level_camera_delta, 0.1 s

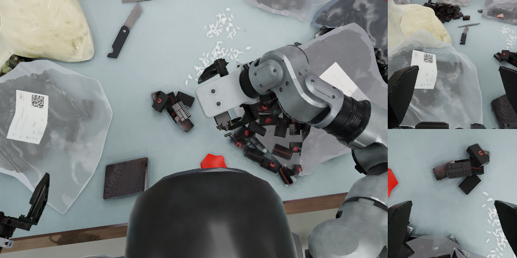R 33 600 147, -53 84 -9, -37 -14 92, 82. L -273 537 18, 24 27 93, 97 -5 -24, 82. Camera 698, 0 99 16, 100 0 0

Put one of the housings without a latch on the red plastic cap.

R492498502502496500500
